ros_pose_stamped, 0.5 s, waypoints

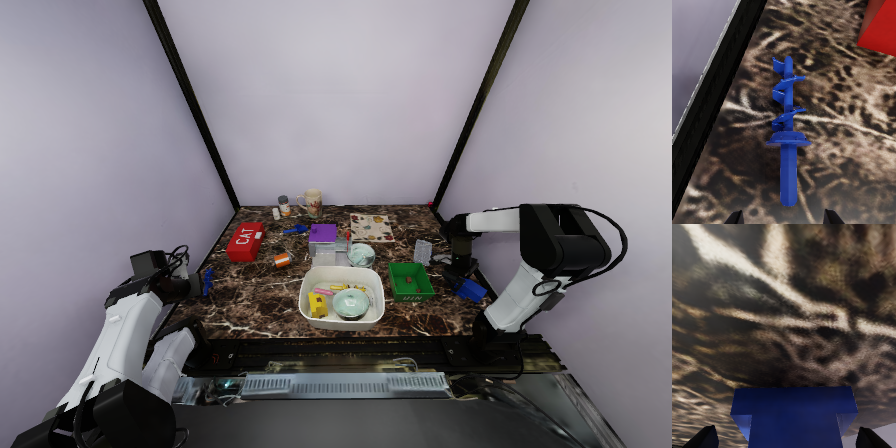R 207 -441 32, -28 -22 -93, 60 -80 1, 74. L 173 479 81, 55 20 -81, 33 -94 -1, 42. Camera -170 14 643, 76 -1 -65, -1 -100 0
right_pose: {position: {x: 0.2073, y: -0.4411, z: 0.0320}, orientation: {x: 0.933, y: 0.310, z: -0.172, w: 0.062}}
right_gripper: {position: 0.0741}
left_pose: {position: {x: 0.1728, y: 0.4785, z: 0.0807}, orientation: {x: -0.937, y: -0.159, z: -0.305, w: 0.055}}
left_gripper: {position: 0.0420}

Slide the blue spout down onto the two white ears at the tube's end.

right_pose: {position: {x: 0.1994, y: -0.4511, z: 0.0317}, orientation: {x: 0.924, y: 0.319, z: -0.197, w: 0.069}}
left_pose: {position: {x: 0.1723, y: 0.4795, z: 0.0808}, orientation: {x: -0.937, y: -0.164, z: -0.304, w: 0.055}}
left_gripper: {position: 0.0416}
